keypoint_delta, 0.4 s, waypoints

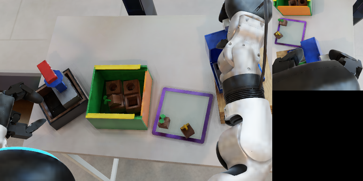R 17 687 443, -50 86 6, 11 0 99, 52, tips -22 55 131, -25 113 125, -51 43 53. L -382 730 325, 68 68 26, -20 -16 97, 36, tips 20 57 127, 17 96 125, 47 33 51. Camera 854, -20 88 42, 97 23 0

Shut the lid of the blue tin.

R512489457487493494487493509t500500500i500500500 L570483507498524458465527466t500500500i500500500
